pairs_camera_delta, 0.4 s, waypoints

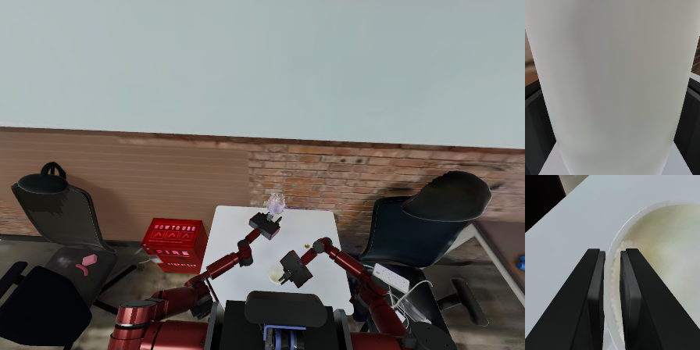R 103 536 1066, -58 74 35, -55 -67 50, 8. L 73 237 1212, 60 -36 71, 78 46 -43, 57. Camera 1213, 1 -69 -72

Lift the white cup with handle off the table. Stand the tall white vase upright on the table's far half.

R: position x=+0 y=+0 z=+0 rotation rx=+0.0 ry=-0.1 rz=+0.0 grip=-8 | L: position x=+0 y=+3 z=+2 rotation rx=+0.0 ry=+0.1 rz=+0.0 grip=-42
